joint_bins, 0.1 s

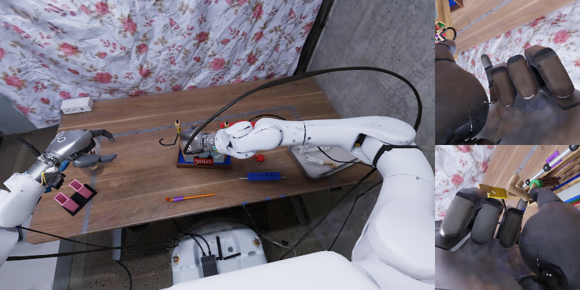R joints 18 -50 -90 -126 -73 19 32, 529 31 203, 76 -14 -63, -22 -97 -5, 7, tips -40 -147 232, -41 -164 235, -20 -140 138, -1 -141 133, 16 -150 128. L joints 93 60 -38 -118 10 -17 -18, 480 302 299, 27 -36 -89, 96 10 25, 41, tips -88 137 214, -87 191 219, -43 153 124, -25 150 119, -9 162 112. Camera 41 38 878, 56 -10 -83, -18 -98 0

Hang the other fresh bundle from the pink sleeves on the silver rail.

127 128 128 129 127 128 127 0 128 128 128 128 128 128 128 128 128 128 128 128 128 128 128 128 128 128 128 128 128 128 116 128 128 128 128 128 128 128 128 128 128 128 128 128 128 128
